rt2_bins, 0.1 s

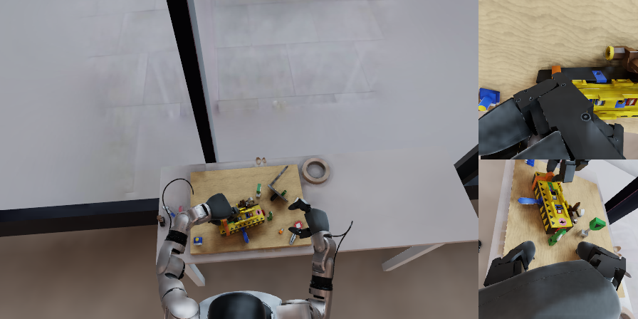R 308 -181 149, 30 75 -59, 90 -2 43, 55, tips -14 43 129, -15 107 126, -47 34 57. L 331 46 85, -23 -10 -97, 29 -96 3, 23, tips 24 62 120, 28 91 124, 51 33 44. Camera -41 -21 1173, 49 0 -87, -3 -100 -2

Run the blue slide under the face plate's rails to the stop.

0 128 128 128 128 128 128 94 128 128 128 128 128 128 128 128 128 129 129 134 129 128 128 176 128 128 128 128 128 128 128 128 128
